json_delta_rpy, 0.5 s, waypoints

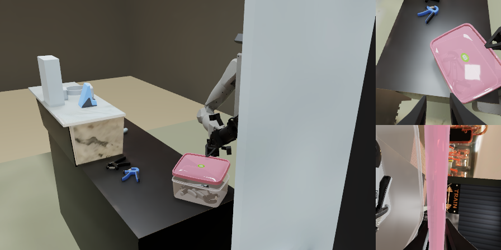R 443 75 188, 82 54 -22, 19 11 98, 17. L 581 299 376, 13 -75 -64, -99 -17 0, 26. Base. Head 0 55. Camera 1363 1347 937, -50 -80 -34, -85 53 0

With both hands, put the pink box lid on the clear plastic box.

{"right": {"position": {"x": -0.7, "y": -1.7, "z": -9.0}, "grip": 0.00}, "left": {"position": {"x": 0.4, "y": 0.1, "z": -0.6}, "rotation": {"roll": 0.0, "pitch": -0.1, "yaw": -0.1}}, "head": {"pan": 0.0, "tilt": 0.2}}
